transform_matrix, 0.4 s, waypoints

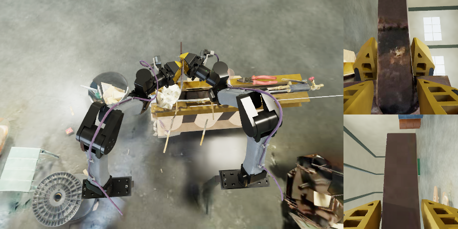R 506 -59 171, 62 78 4, 2 4 -100, 39. L 462 -44 173, 52 -86 -2, 1 -2 100, 42. Camera 19 17 866, 32 -2 -95, -6 -100 0
right matrix: 0.782 0.016 0.623 0.506 -0.623 0.042 0.781 -0.059 -0.014 -0.999 0.043 0.171; gripper: 0.039
left matrix: 0.857 0.009 0.516 0.462 0.516 -0.020 -0.856 -0.044 0.003 1.000 -0.021 0.173; gripper: 0.042

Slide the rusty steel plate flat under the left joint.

right matrix: 0.782 0.015 0.623 0.506 -0.623 0.042 0.781 -0.059 -0.014 -0.999 0.043 0.171; gripper: 0.067
left matrix: 0.857 0.013 0.515 0.461 0.515 -0.021 -0.857 -0.044 0.000 1.000 -0.025 0.172; gripper: 0.000
